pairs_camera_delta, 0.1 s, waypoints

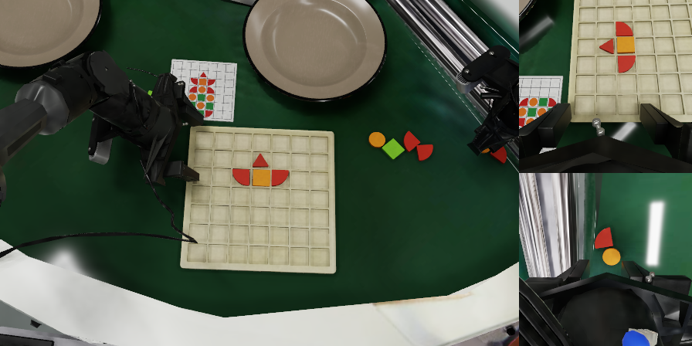R 356 -62 924, 0 30 96, -79 59 -18, 39. L -98 -37 893, 47 30 83, -3 94 -33, 76. Camera 865, 5 -36 -93

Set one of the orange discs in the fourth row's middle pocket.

R: position x=-9 y=+7 z=+12 rotation rx=-1.6 ry=-1.4 rz=+0.0 grip=+1 | L: position x=+0 y=+0 z=+0 rotation rx=+0.7 ry=+0.3 rz=-0.2 grip=+1
